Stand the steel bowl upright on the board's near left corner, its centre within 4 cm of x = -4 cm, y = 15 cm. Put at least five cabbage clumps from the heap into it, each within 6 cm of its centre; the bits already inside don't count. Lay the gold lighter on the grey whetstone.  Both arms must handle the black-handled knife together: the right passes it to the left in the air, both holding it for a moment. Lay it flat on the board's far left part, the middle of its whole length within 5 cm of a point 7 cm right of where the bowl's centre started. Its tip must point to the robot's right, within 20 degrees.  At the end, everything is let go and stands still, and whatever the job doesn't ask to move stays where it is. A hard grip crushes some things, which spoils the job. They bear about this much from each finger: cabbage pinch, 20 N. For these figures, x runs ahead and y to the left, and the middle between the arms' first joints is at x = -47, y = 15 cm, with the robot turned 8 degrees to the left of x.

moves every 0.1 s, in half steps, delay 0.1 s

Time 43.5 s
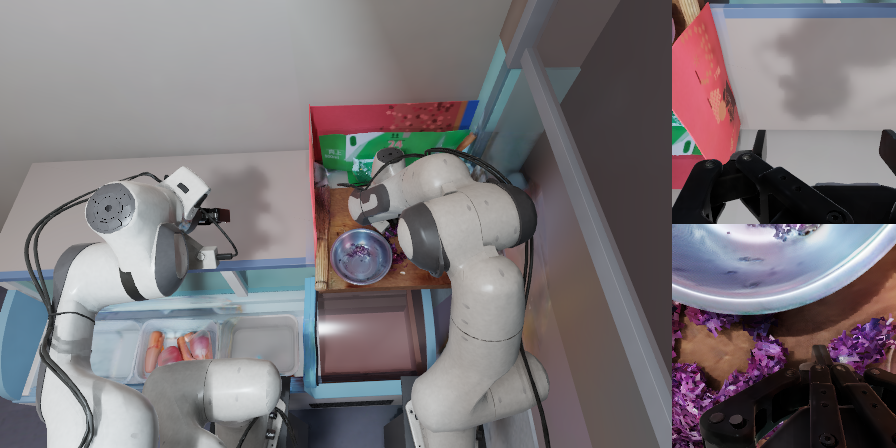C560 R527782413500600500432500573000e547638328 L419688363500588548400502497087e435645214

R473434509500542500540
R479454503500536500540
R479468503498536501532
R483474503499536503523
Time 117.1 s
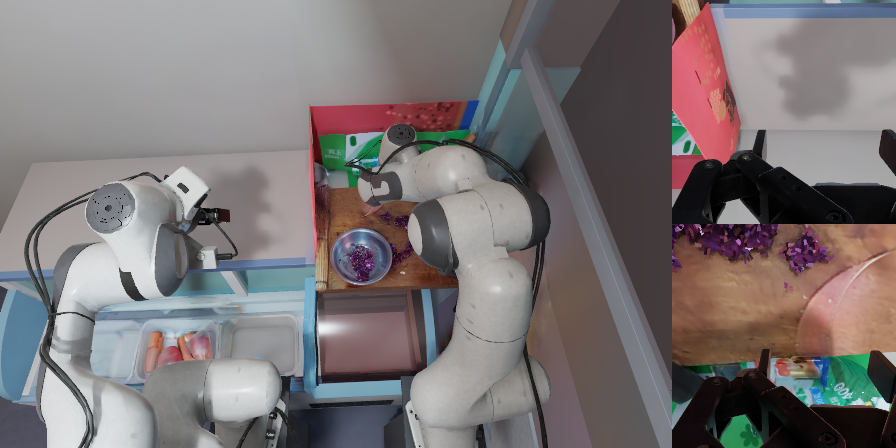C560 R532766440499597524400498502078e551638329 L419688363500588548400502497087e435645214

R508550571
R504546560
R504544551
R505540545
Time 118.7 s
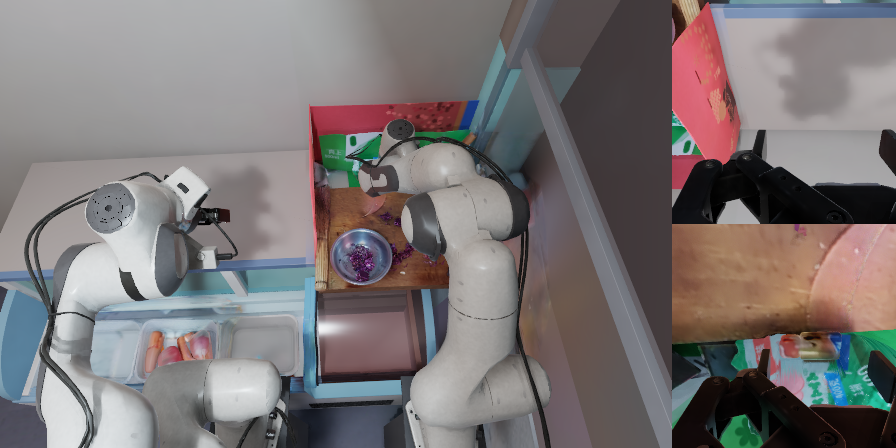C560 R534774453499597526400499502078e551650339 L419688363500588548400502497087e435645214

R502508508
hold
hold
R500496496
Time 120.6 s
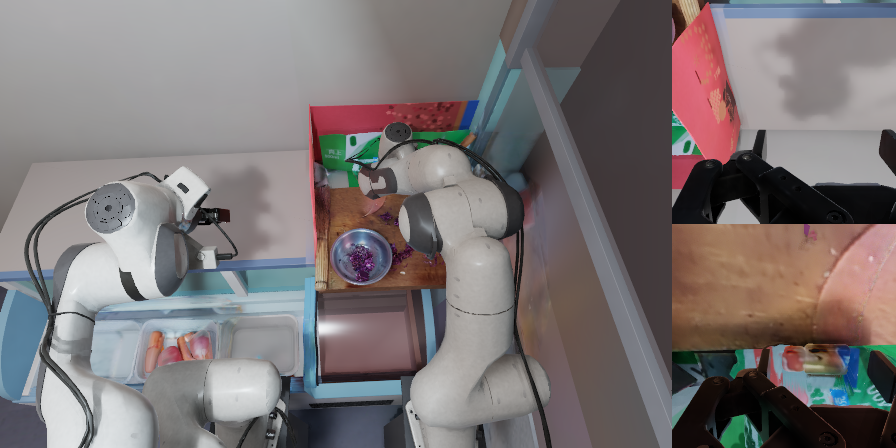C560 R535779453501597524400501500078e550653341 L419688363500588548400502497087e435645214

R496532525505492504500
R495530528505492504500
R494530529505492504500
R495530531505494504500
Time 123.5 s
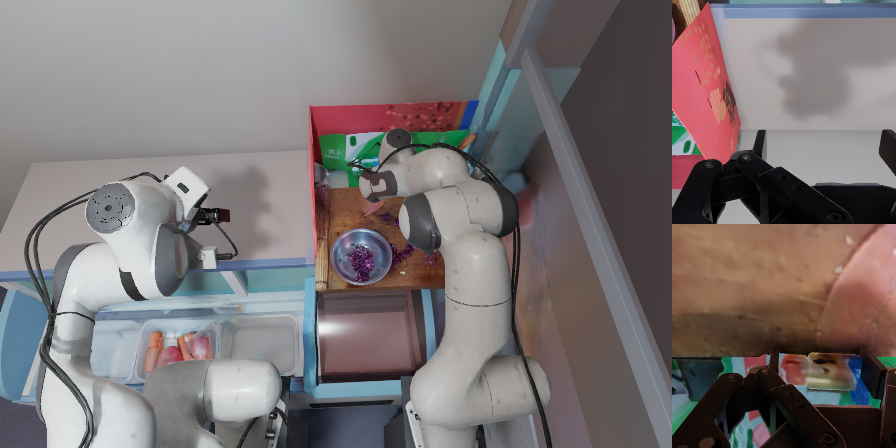C560 R534786457499597526400500495065e551659345 L419688363500588548400502497087e435645214

R501498497
hold
hold
hold
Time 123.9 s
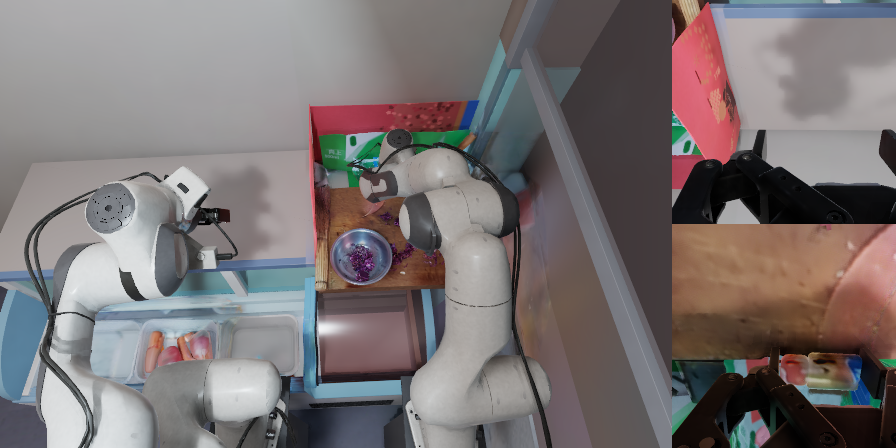C560 R534786456499597526400500495065e551659345 L419688363500588548400502497087e435645214

R499486489
R499474478498504501490
R505474472494516501490
R510480469490528503490
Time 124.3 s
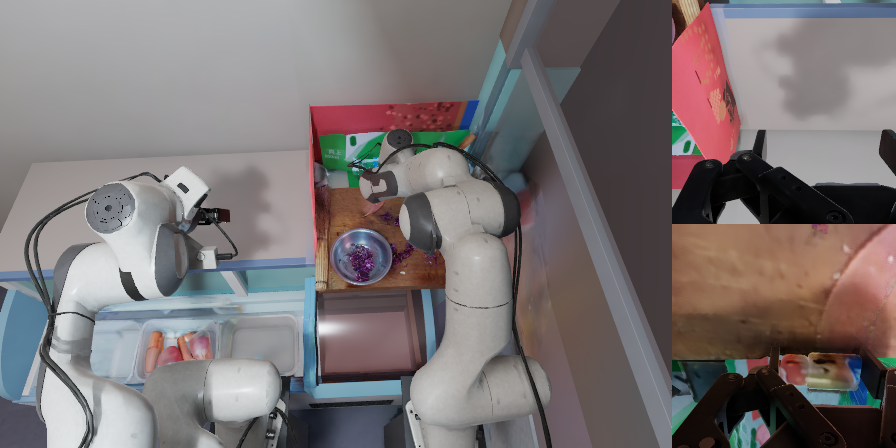C560 R534785455499597526400500497065e551657344 L419688363500588548400502497087e435645214

R514488469484540504490
R516496468480546505490
R515498470478550506490
R515498473478552506490
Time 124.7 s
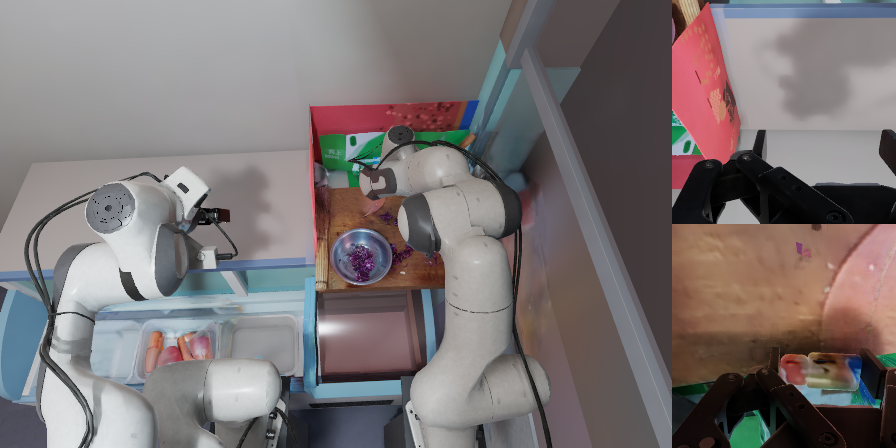C560 R537783451500598520401497516065e550654342 L419688363500588548400502497087e435645214

R515498478480552505490
R514498480480552505490
R513498483478552506490
R512500484478552506490
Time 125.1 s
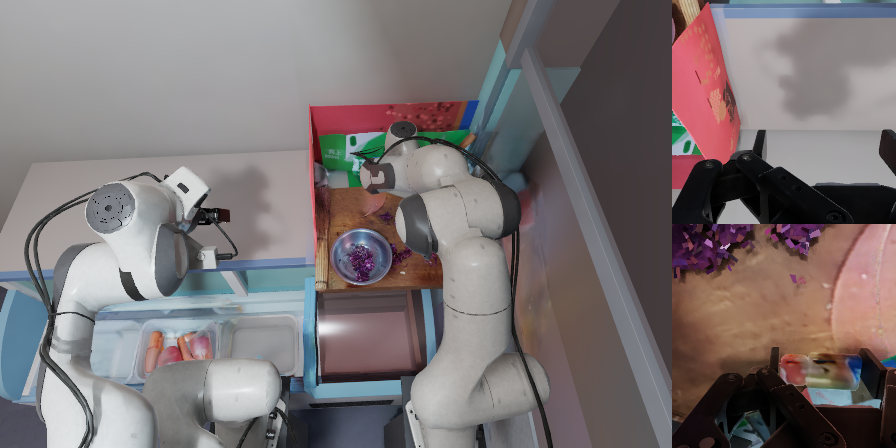C560 R539782446501599511409497542065e549653341 L419688363500588548400502497087e435645214

R511504487481544504490
R511508491486534503490
R505510497489522501490
R503514498492512502490
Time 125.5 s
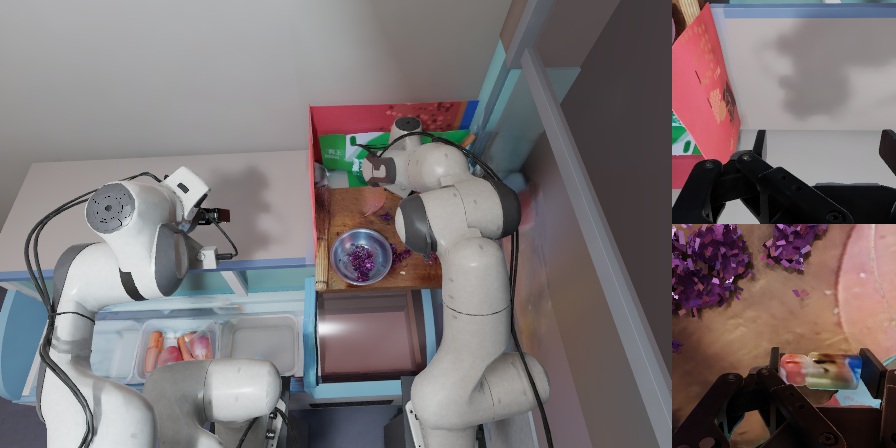C560 R542782443500600503421498561065e549653341 L419688363500588548400502497087e435645214

R503518501494506501490
R504522500494502501490
R505528497
R503526498
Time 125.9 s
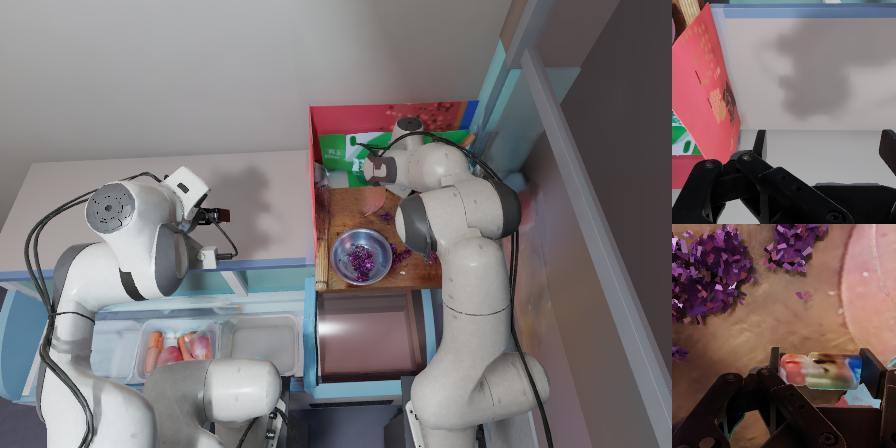C560 R543783443500600502423499564065e549653341 L419688363500588548400502497087e435645214

R503522501
R502516503
R500514504
R500512504
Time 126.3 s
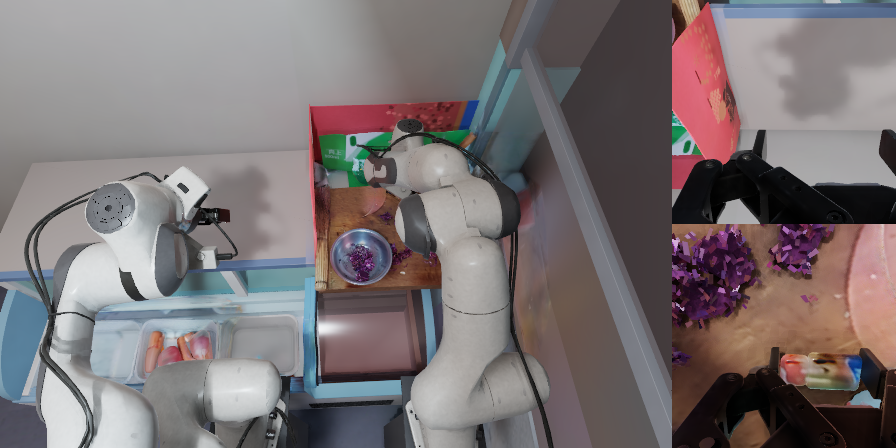C560 R543784442500600501423499564065e549654342 L419688363500588548400502497087e435645214

R500512504
R499512505
R499508507
R498504508
R497502506
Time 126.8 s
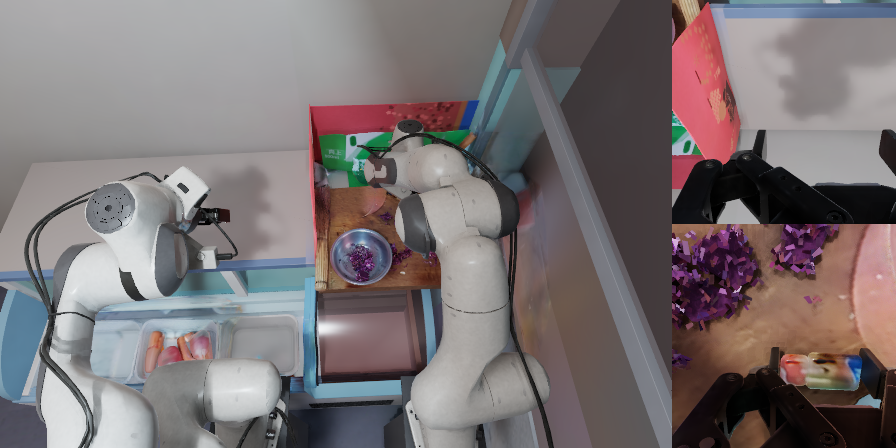C560 R543786442500600500423500564065e549655343 L419688363500588548400502497087e435645214

R496500505
hold
hold
hold
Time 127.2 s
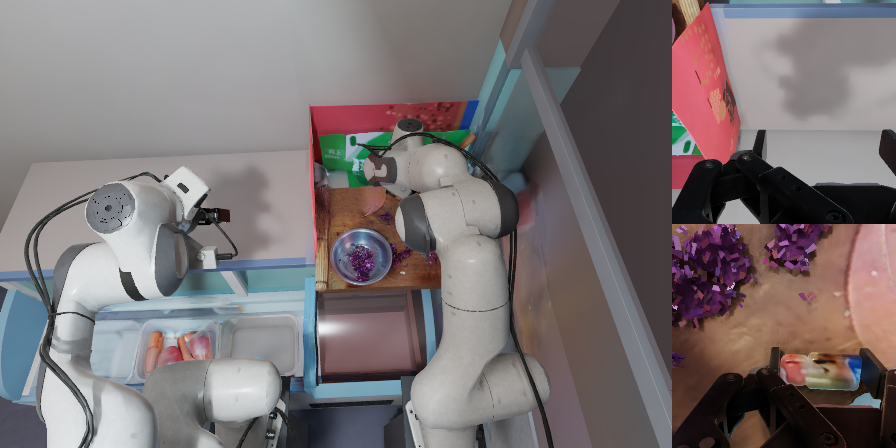C560 R543786443500600500424500564065e549656343 L419688363500588548400502497087e435645214

hold
hold
R501500497500500500514
R501500497500500500513
R501500497500500500513
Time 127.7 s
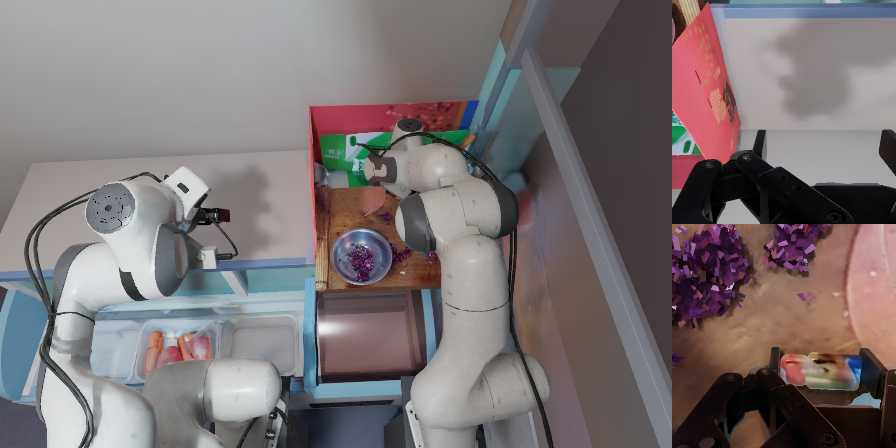C560 R543786443500600500423500564068e549656343 L419688363500588548400502497087e435645214

R501500497500500500506
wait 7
R502480499
R503460501
R510444506
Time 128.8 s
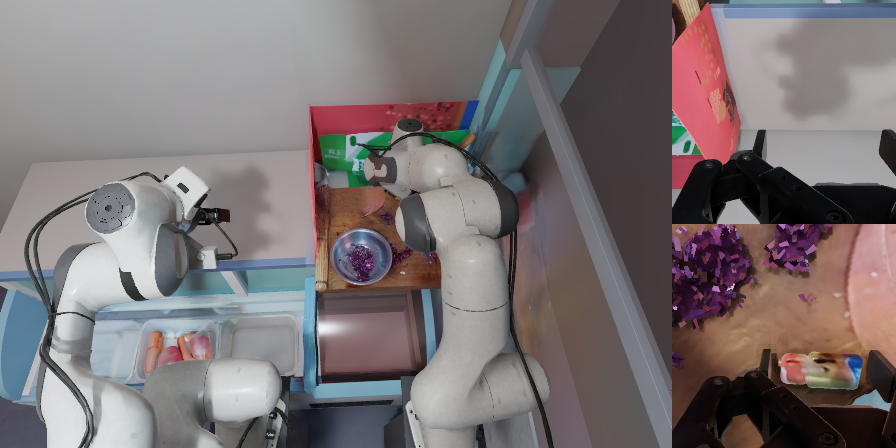C560 R543786443500600500423500564077e549655343 L419688363500588548400502497087e435645214

R518432508
R517444506500460500500
R515462505499420498500
R508480502501382497469
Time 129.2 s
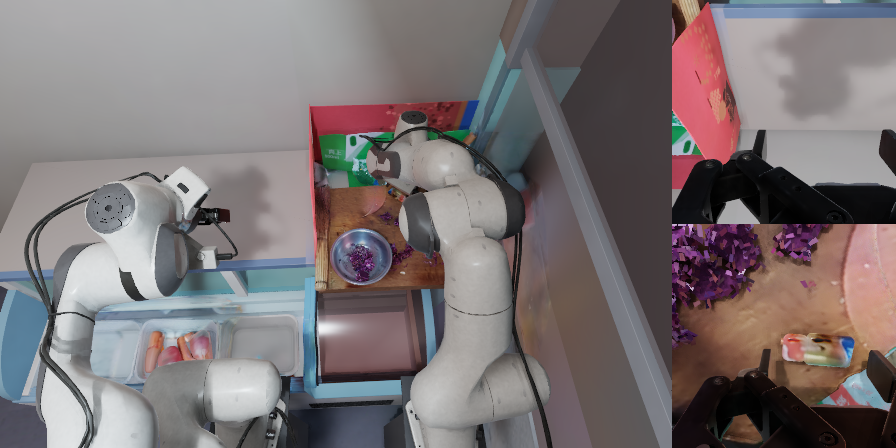C560 R544779444499600500418499557077e551653341 L419688363500588548400502497087e435645214

R505490501501362497469
R505492501502350496473
R506492506502344496482
R507492508502342496492
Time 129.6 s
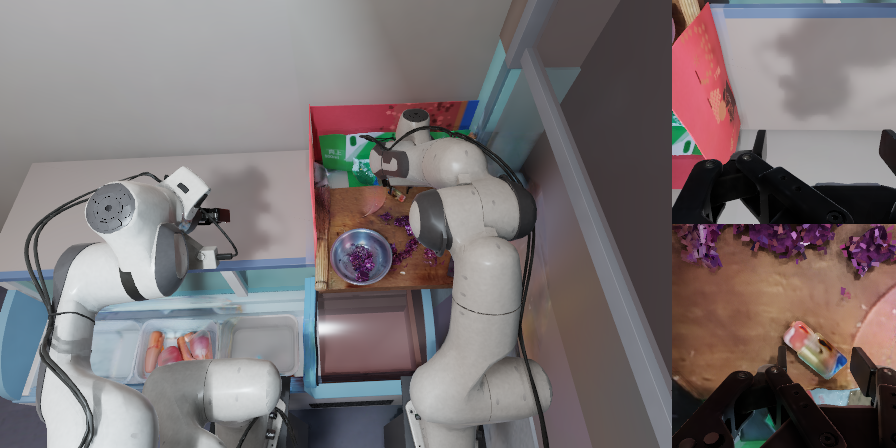C560 R544778443498600499400498492050e556652341 L419688363500588548400502497087e435645214

R505492509503342498500
R505494509502388496500
R507498508502434496500
R507502508502470496500
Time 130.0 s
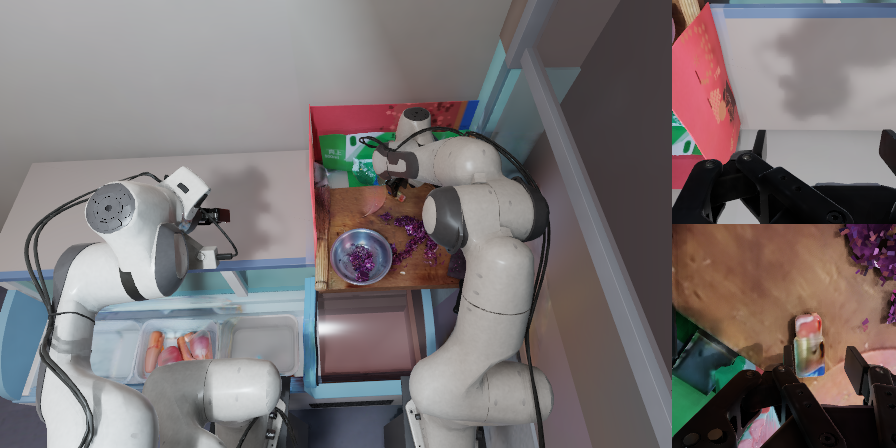C560 R545777443498600499429498430046e561652341 L419688363500588548400502497087e435645214

R502504508502486496500
R501504506502492496500
R502504508501496495500
R502502508
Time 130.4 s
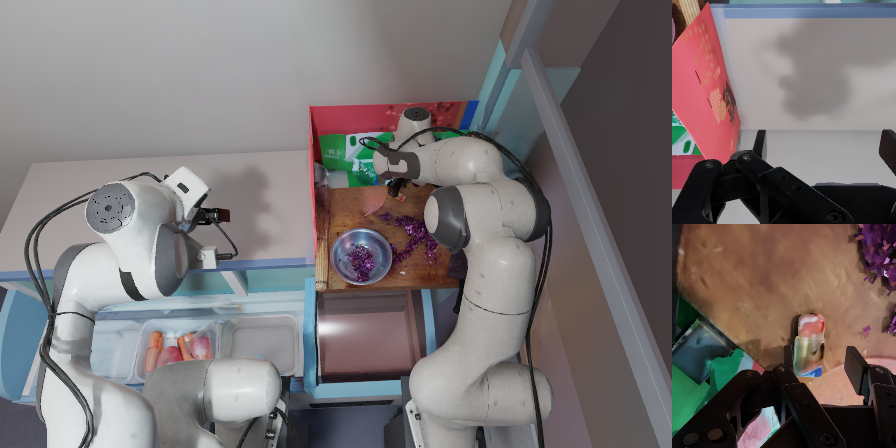C560 R545777443499600499435499424046e561652341 L419688363500588548400502497087e435645214

R502502508
R502500508
R499500507
R499500507
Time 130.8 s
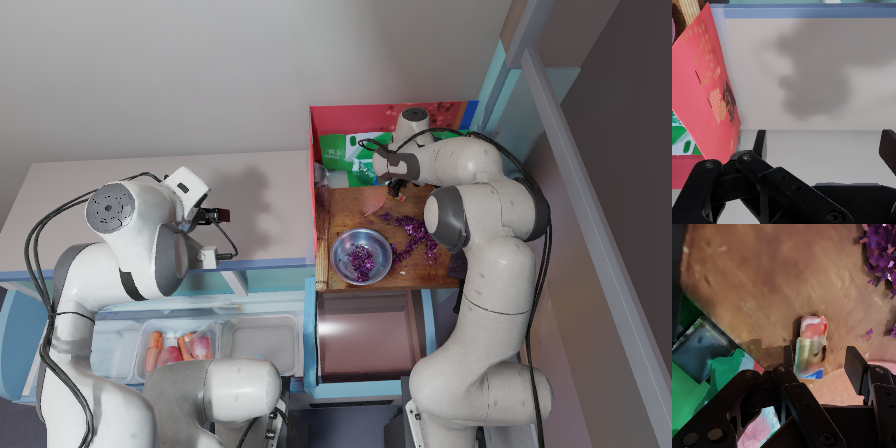C560 R545777443500600500437500422046e561652342 L419688363500588548400502497087e435645214

hold
hold
hold
hold
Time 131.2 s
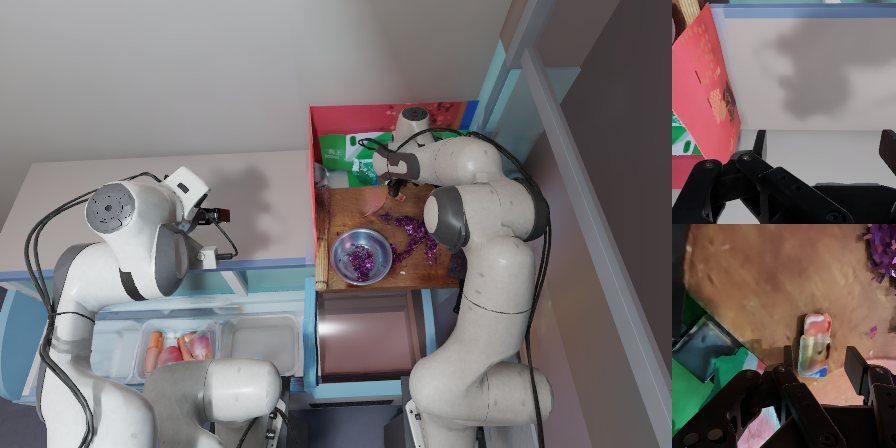C560 R545777444500600500436500423046e561653342 L419688363500588548400502497087e435645214

hold
hold
R498512497
R500522496
R498528497
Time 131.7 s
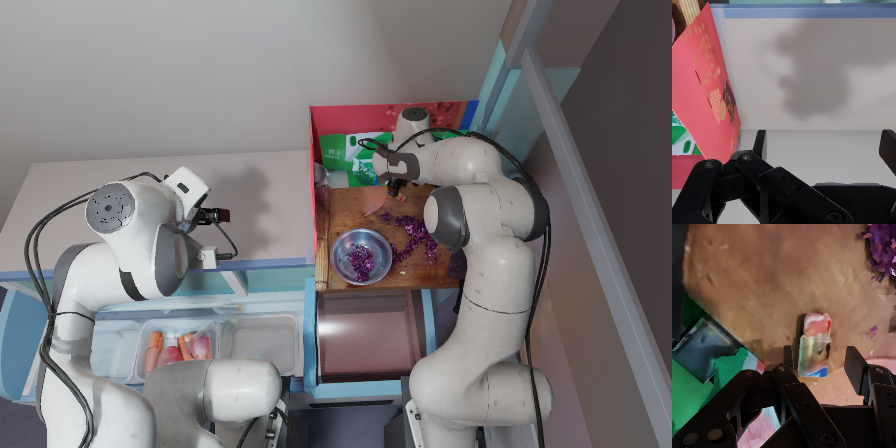C560 R545777444500600500436500424046e561653342 L419688363500588548400502497087e435645214

R498530497
R498524501
R498522504
R499520505
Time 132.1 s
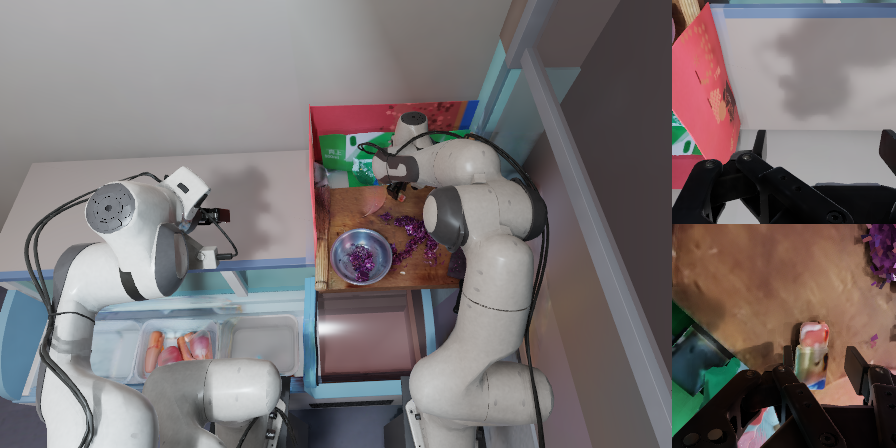C560 R545781443500600498436499424046e562655343 L419688363500588548400502497087e435645214

R499520507
R499520507
R499514507
R499508507
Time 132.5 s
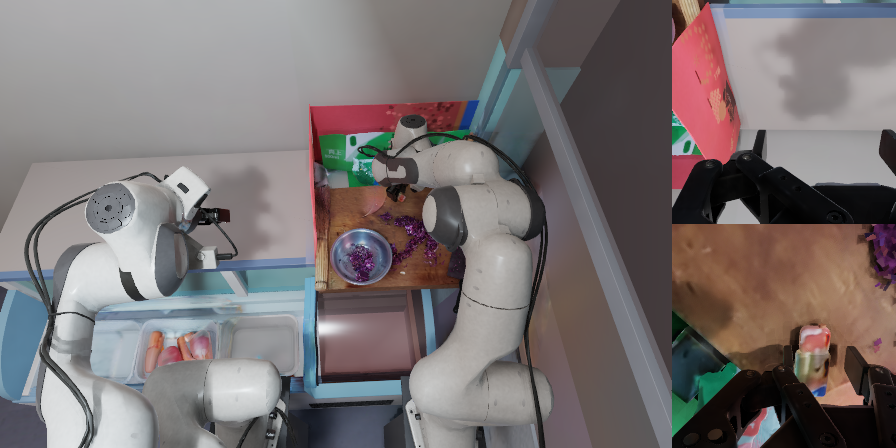C560 R545784443500600498436499424046e562656344 L419688363500588548400502497087e435645214

R500504509504500500460
R500502509504500500460
R501502506503500501460
R501502502502500499467
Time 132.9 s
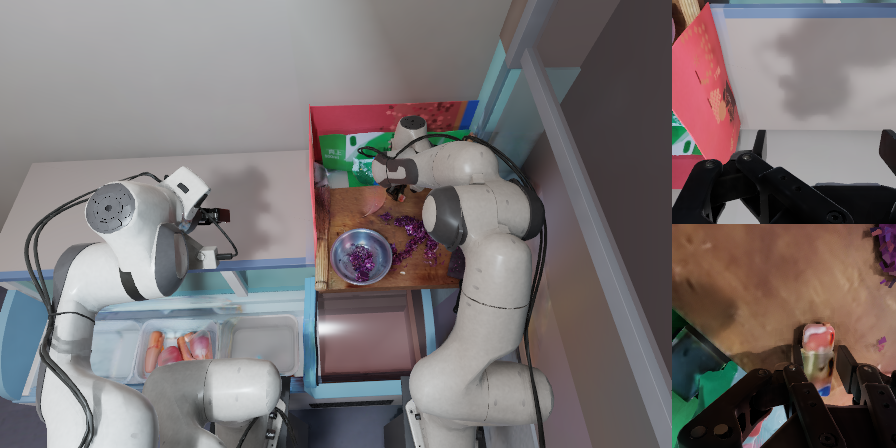C560 R545785443500600499436499424030e562656344 L419688363500588548400502497087e435645214

R502502499500500500472
R502502499500500500472
R502502499500500500472
hold
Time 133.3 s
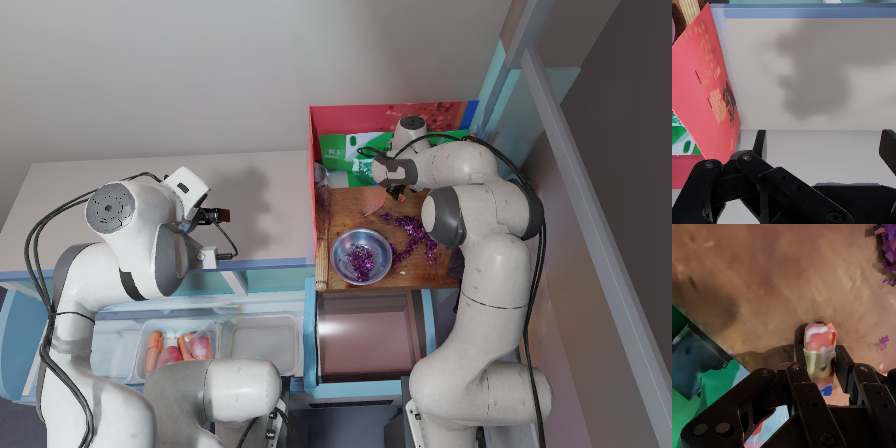C560 R545785444500600500435500424028e561656344 L419688363500588548400502497087e435645214

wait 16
R504482502499510503490
R508464507498522504490
R519452517499536505490
R528444528497544506490
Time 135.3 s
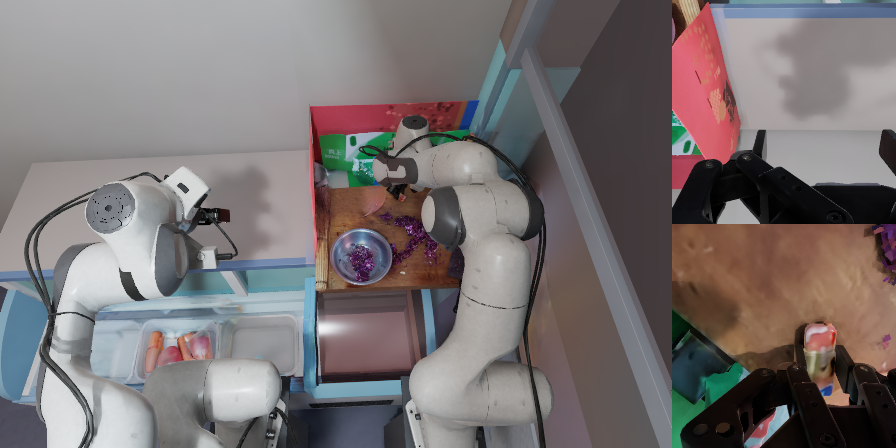C560 R546784444499600500431499427028e561656344 L419688363500588548400502497087e435645214

R532446539498550508490
R535452549496552509490
R538464554496554509490
R538476559496554509490
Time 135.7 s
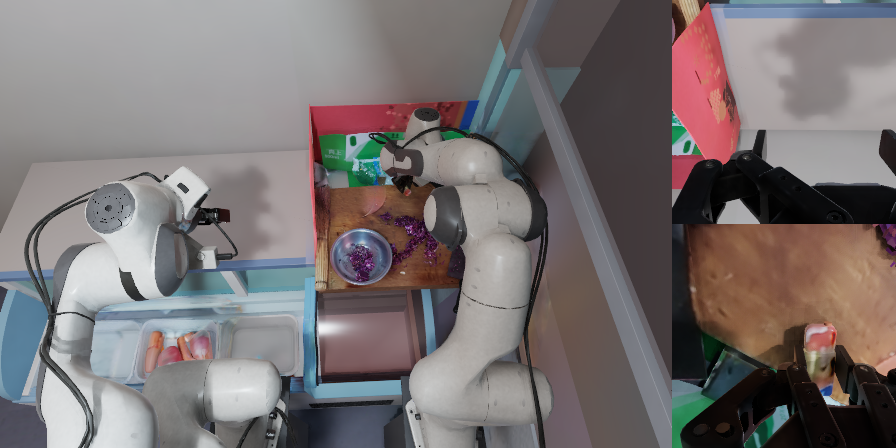C560 R551780449495600500416496445028e563657345 L419688363500588548400502497087e435645214

R536486563497554511490
R535490565497554511490
R531490567497552511490
R530490568496550509490
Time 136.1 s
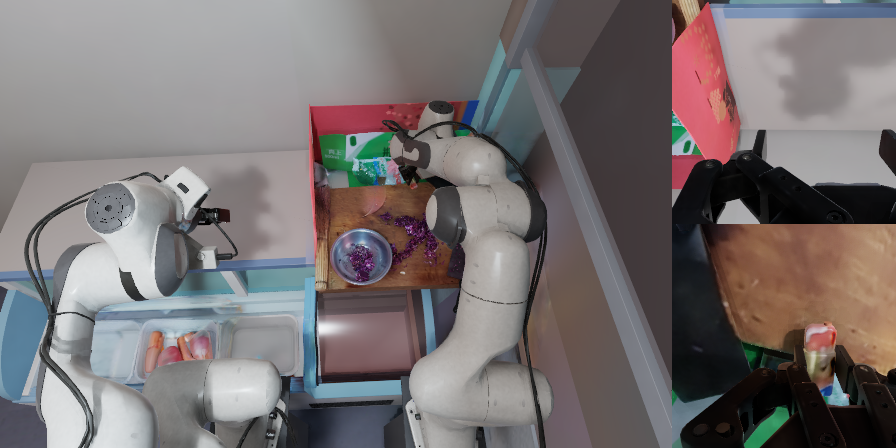C560 R558780455491600502405492469028e565662347 L419688363500588548400502497087e435645214

R517488555496536509490
R505494550497524506490
R496498546499514505490
R495500544498508504490
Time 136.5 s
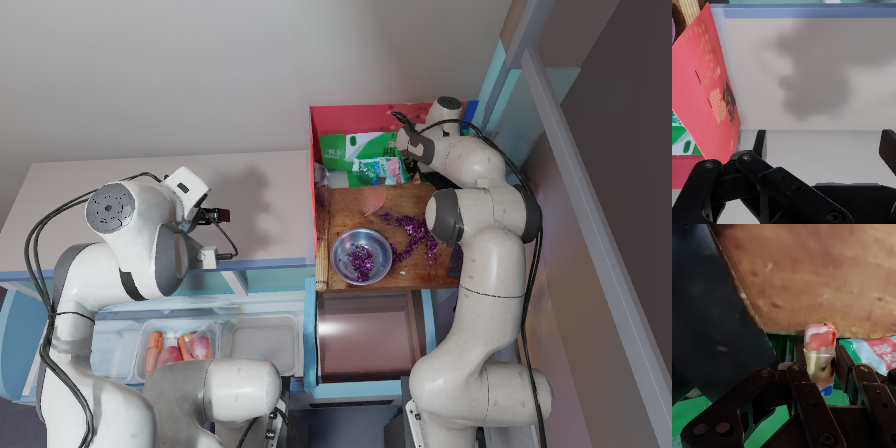C560 R562781462489599503402489485028e566668350 L419688363500588548400502497087e435645214

R493500541498506504490
R491496537498506504490
R492496530
R491496524
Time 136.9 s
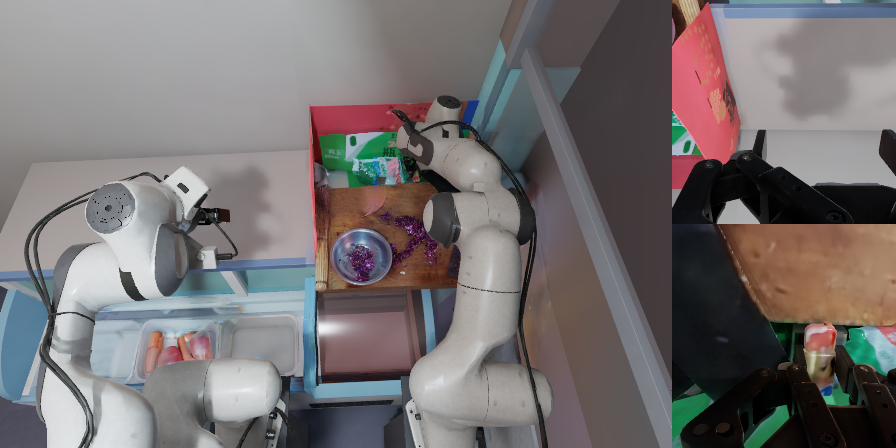C560 R562784465488599502402489487028e566674352 L419688363500588548400502497087e435645214

R490498519
R491498517
R493492516
R495488512
